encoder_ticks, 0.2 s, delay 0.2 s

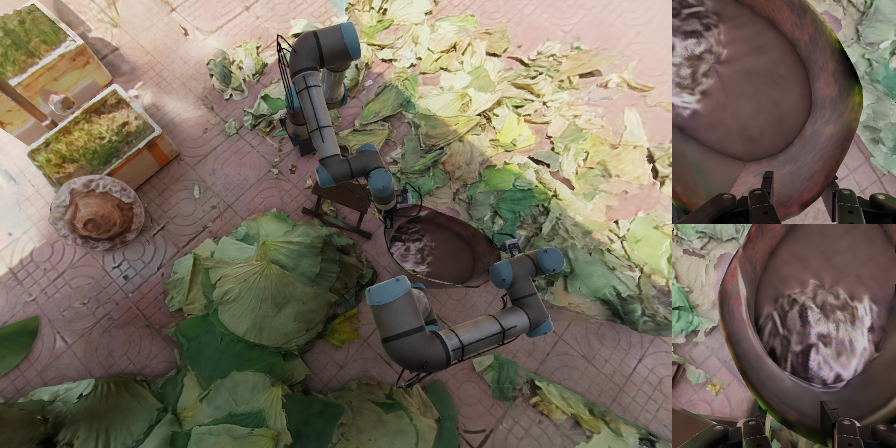R joints 172 -73 93 -117 -80 107, -88 95 397, -16 16 -97, 43 90 7, 45. L joints -99 -110 125 -101 -83 -267, -335 434 393, 6 -13 -99, -98 20 -8, 44. Camera 295 418 1712, -14 -29 -95, -90 44 0
3999,1216,3105,714,1143,3270,45,927,801,3470,901,1101,-992,44

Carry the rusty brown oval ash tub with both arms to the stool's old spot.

3995,1233,3104,688,1146,3268,4,911,800,3497,870,1101,-1005,4
